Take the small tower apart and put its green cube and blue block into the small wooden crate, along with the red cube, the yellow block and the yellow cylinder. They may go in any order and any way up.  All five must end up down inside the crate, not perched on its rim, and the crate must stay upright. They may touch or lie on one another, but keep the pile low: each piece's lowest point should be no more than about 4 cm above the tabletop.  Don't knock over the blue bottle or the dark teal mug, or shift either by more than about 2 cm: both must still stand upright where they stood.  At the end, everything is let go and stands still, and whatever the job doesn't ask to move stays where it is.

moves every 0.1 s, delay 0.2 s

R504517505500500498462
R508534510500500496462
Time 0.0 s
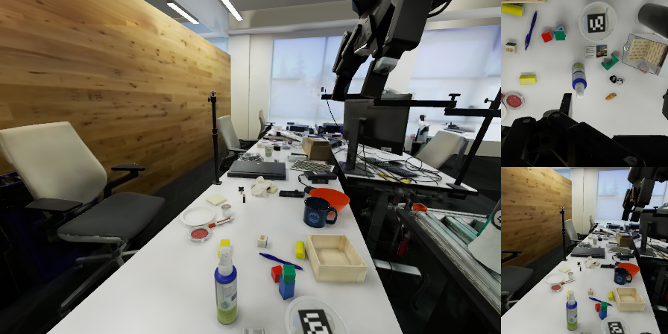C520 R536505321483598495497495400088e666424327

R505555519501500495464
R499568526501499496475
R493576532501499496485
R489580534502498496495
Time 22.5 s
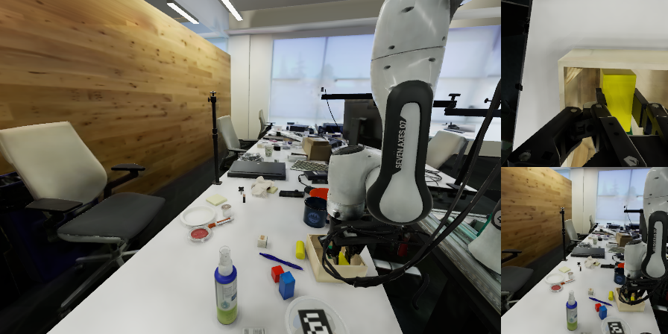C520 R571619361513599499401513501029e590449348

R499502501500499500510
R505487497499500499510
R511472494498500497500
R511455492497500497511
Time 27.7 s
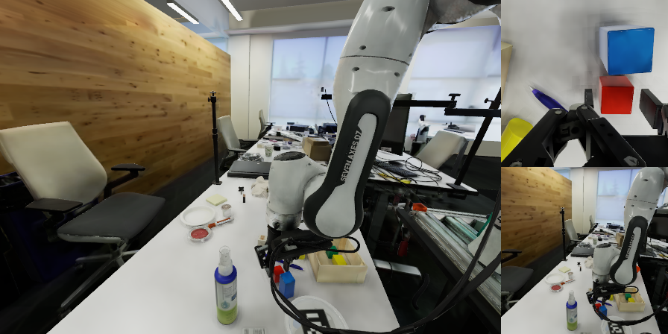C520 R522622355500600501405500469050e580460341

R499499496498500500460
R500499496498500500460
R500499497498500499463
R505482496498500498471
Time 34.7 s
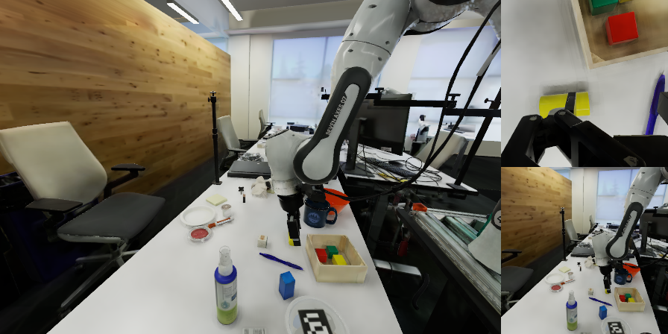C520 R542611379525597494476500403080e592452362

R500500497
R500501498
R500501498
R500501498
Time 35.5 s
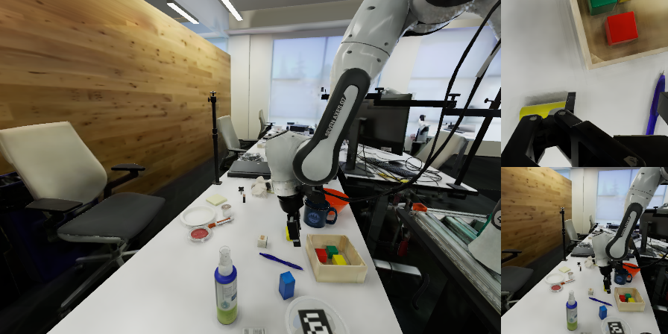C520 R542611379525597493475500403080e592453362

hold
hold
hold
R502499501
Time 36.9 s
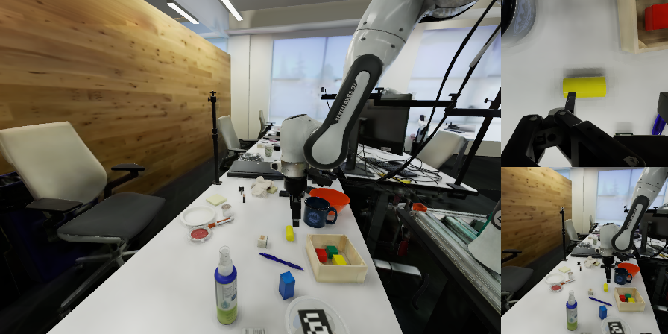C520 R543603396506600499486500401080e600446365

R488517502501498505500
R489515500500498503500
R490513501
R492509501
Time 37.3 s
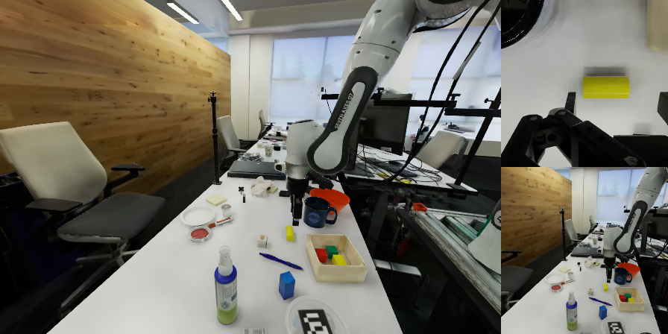C520 R542608398502600499487500401080e600449369

R493506501
R494504500
R495503500
R495502500
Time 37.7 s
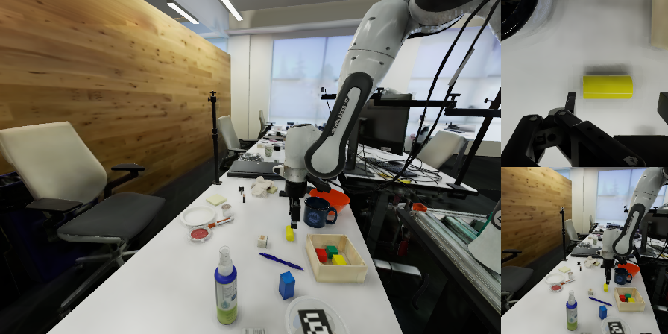C520 R541610399502600499487499401080e598451370

R495502500
R495502500
R495503500
R496503500
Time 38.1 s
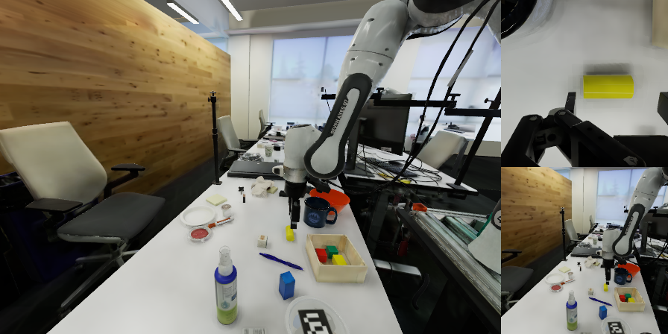C520 R541610399502600499487499401080e598452370

R498503500
R498502500
hold
hold
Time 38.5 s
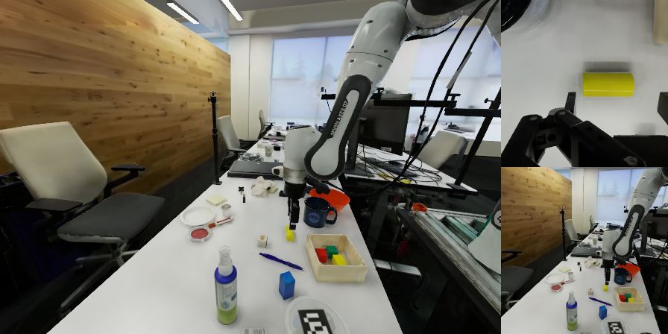C520 R540611399501600499488499401080e597452371

hold
hold
hold
hold
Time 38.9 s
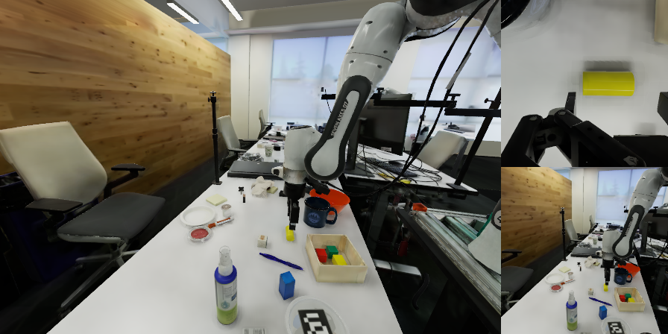C520 R540611399500600500489500401080e597452371

hold
hold
hold
hold
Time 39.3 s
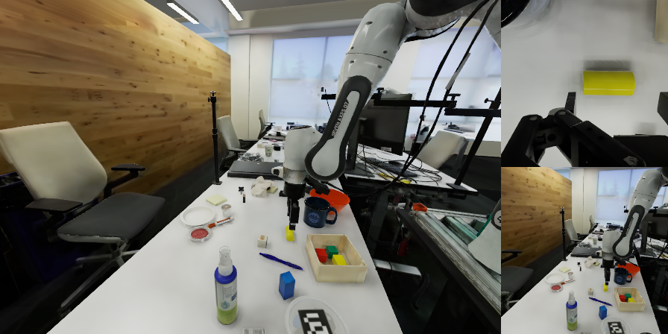C520 R540611399500600500489500401080e598452371

hold
hold
hold
hold
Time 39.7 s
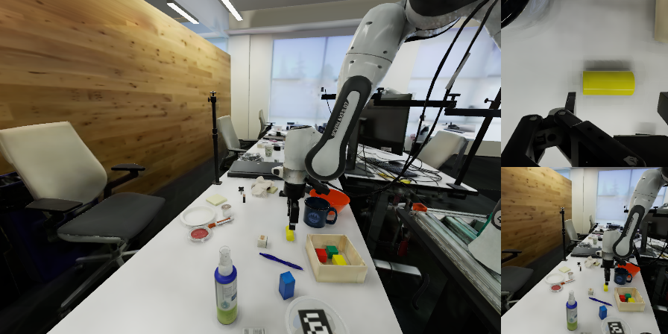C520 R540611399500600500488500401080e597453372

R497510503501500501500
R494521505501501502500
R496527506
R498531506
R501528505
R501523503501500499500
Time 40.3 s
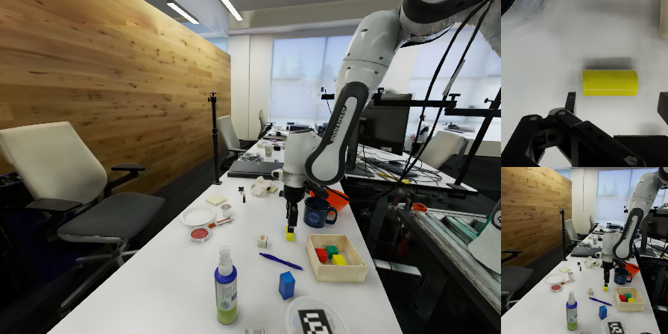C520 R539616399498600500487499401080e596456373

R502513503
R502506503501499498500
R502501503501499498460
R501500503501499498460
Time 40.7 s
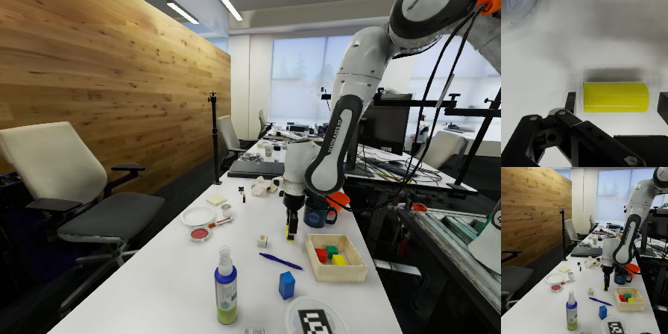C520 R540622399498600499487499401080e593461375

R502500503501499498460
R502500503501499498460
R508483500501500496460
R514467498501501495460
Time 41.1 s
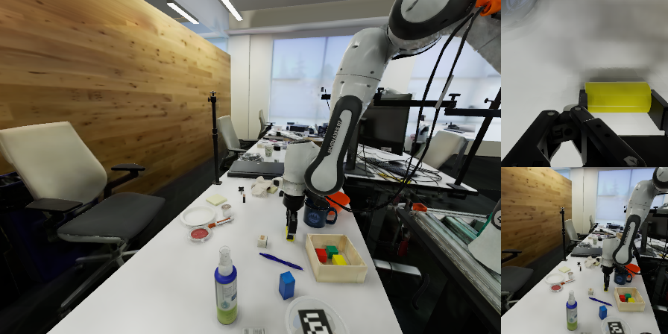C520 R539622399498600499487499401060e593460375

R520447491500513495460
R525430485500524495490
R531426475500534497490
R535429467500541499490
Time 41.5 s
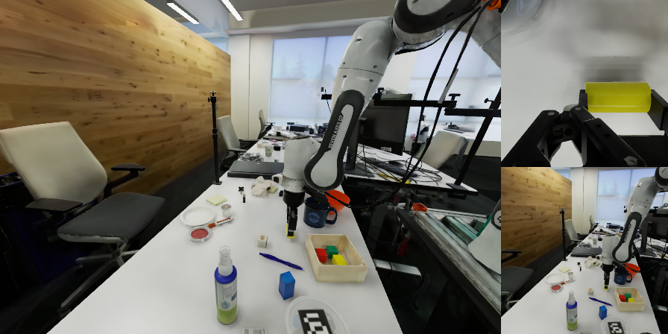C520 R540615400500600500478500402060e596455372

R540440460500544500490
R544450457500546501490
R550461453500547500490
R553469451500547501490
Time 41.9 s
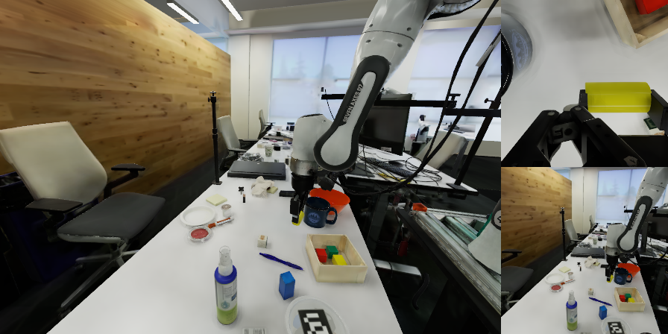C520 R547599392500600500441500420060e604441361

R558483447500545500490
R562494444499543500490
R546509459500532500490
R527520476500521501490
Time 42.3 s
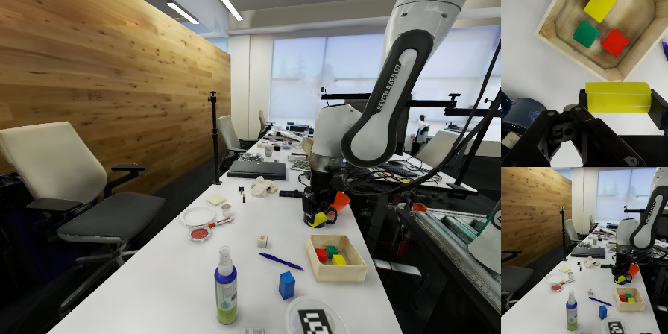C520 R560595378501600500411501454060e610434352

R510520492501512501490
R500519501501507501490
R498517503500504500490
R496514502
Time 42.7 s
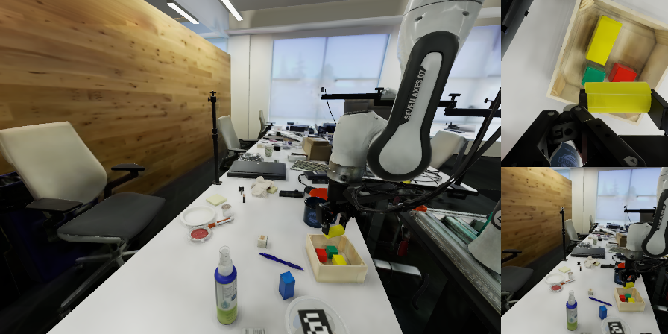C520 R566599372500600500405500468060e609434350

R497511502
R498508501
R499505501
R500503501
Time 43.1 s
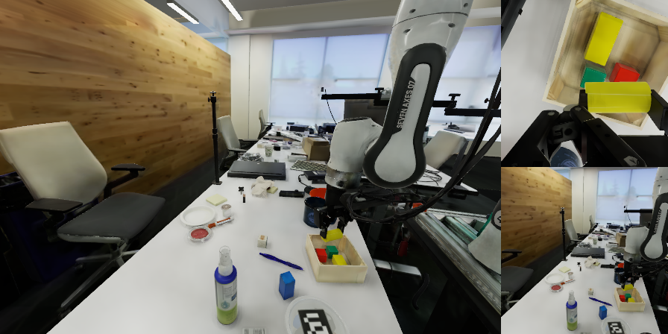C520 R565602373500600500405501469060e605437351

R500502501
R501502500
R501503500
R501504500
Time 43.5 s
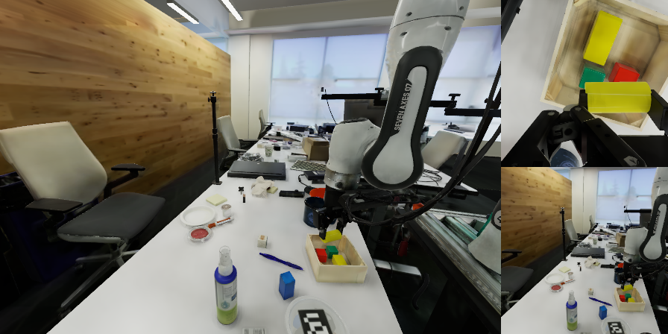C520 R565603373500600500405501469060e604438352

R501503501
R500503501
R500502502
hold
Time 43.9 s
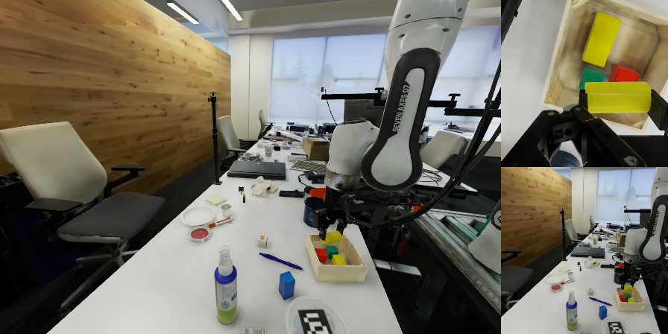C520 R565604373500600500404500471060e604438352

hold
hold
hold
hold
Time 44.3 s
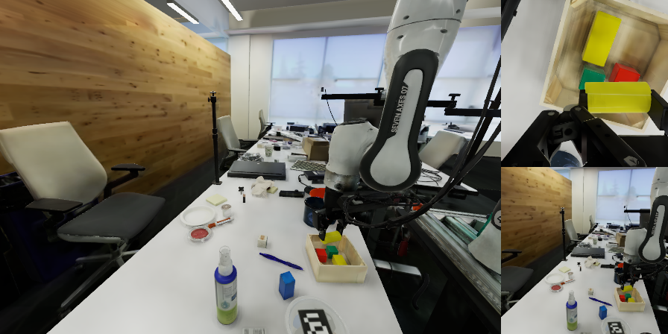C520 R565604373500600500404500471060e603438352

hold
hold
hold
hold
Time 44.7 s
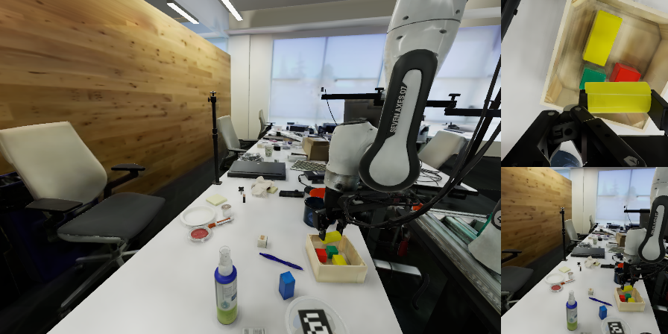C520 R565604373500600500404500471060e603438352

hold
R500506500500500501490
R499512501
R499517502501500502490
R500520503
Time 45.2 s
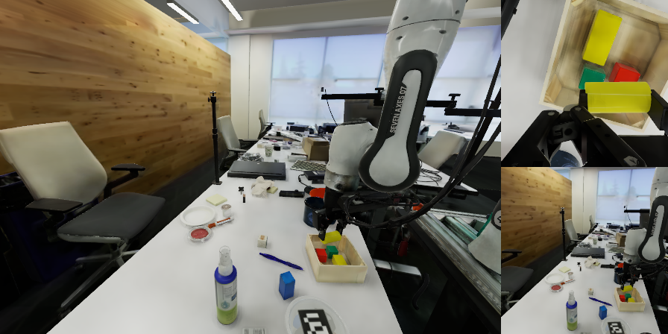C520 R565605373499600500405499470060e602439353

R500519502
R499517501
R498513500
R498510500
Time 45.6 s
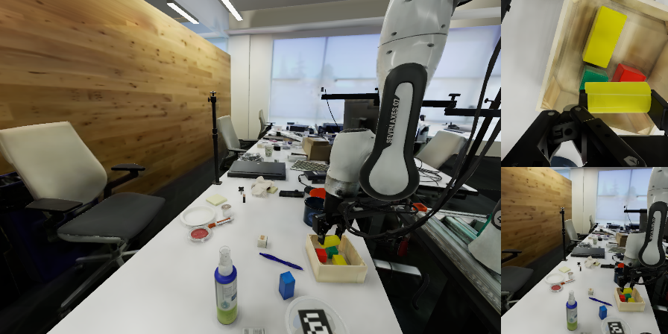C520 R565610374498600501404499470060e599443356

R499506500
R499504501
R499502501
hold
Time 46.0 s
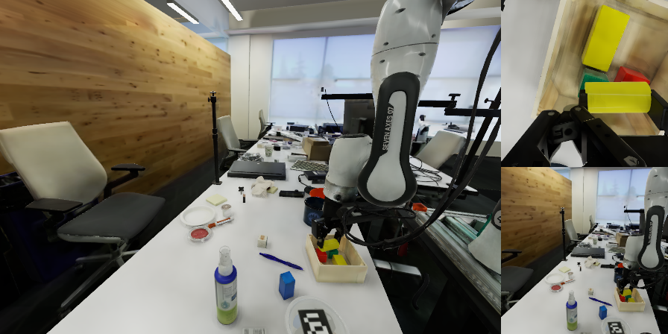C520 R565612374498600501404499470060e597445357

R500501500
hold
R500501500500500500514
R500501500500500500510
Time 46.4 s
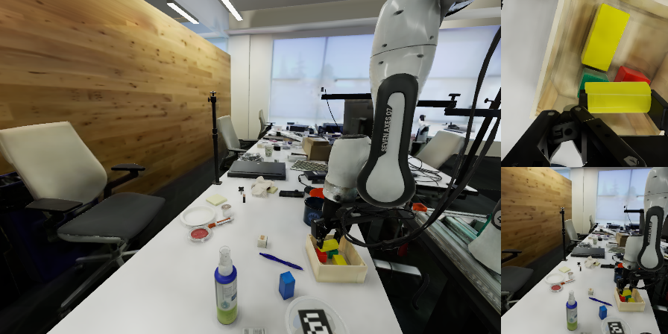C520 R564613374498600501404499470060e596446358

R506485496499500498510
R511469493498500497500
R499448484498499497482
R488430476498498498482
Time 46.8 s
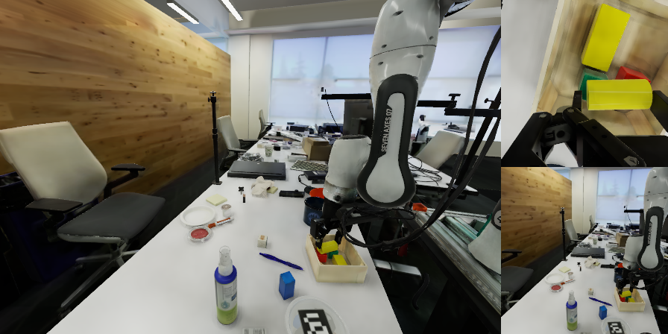C520 R564612374498600501404499470069e598444356

R466429461499497498484
R450436448499497499494
R448461438499496496500
R451485437500496493500
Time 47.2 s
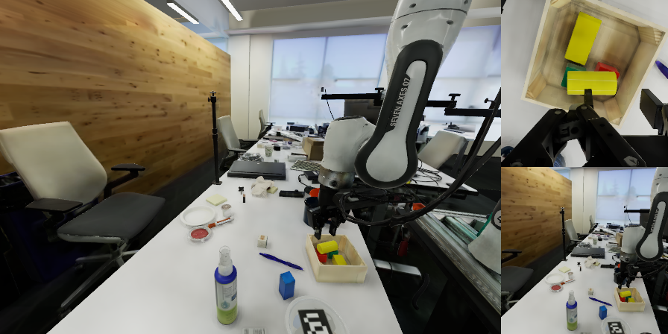C520 R555596367499600499406499467051e605436347

R450504443501497494500
R446514450501498495500
R452524468502499498500
R459531481502500500500
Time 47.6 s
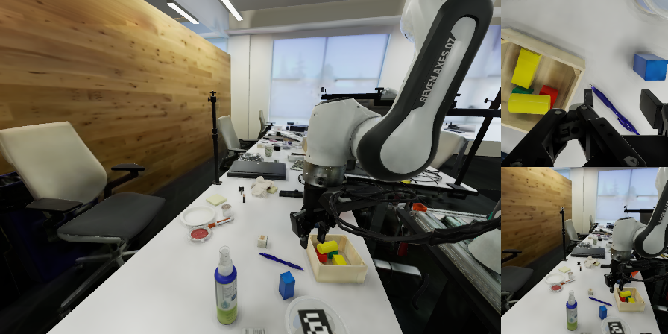C520 R538592347500600498408499462051e605435338

R475531494
R484527500
R490520502
R493513501
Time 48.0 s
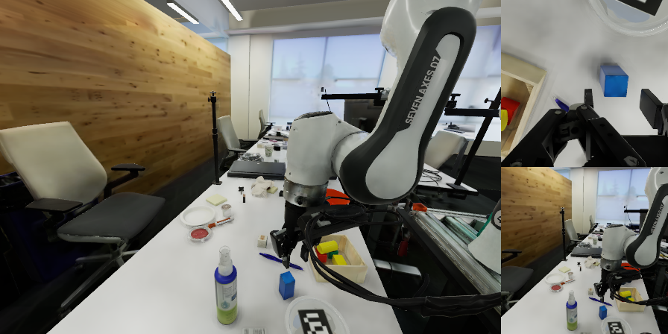C520 R529600342500600499408499461051e596441336

R494507501
R496504500
R497502500
R498501500
